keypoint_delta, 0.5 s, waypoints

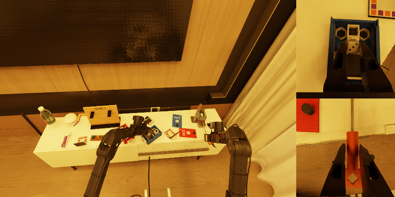R 441 904 510, 3 86 52, 100 0 -6, 16. L 39 892 563, 62 64 46, 62 -4 -78, 15. Camera 965, 1 71 71, 100 -1 0

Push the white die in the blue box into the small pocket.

R501499501516499501484499503 L529524520510480509529482486
